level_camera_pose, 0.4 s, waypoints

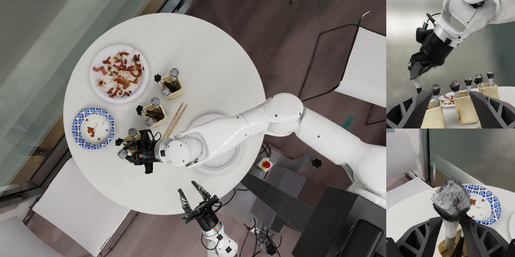R -238 890 -33, -83 56 -5, -13 -10 99, 18. L -22 908 -158, -52 -21 83, 81 19 56, 42. Camera 1112, 0 100 6, 100 0 0
R440723242417556495487490599018 L495727210448479583581519556042

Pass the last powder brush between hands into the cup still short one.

R441738242417556495487489599000
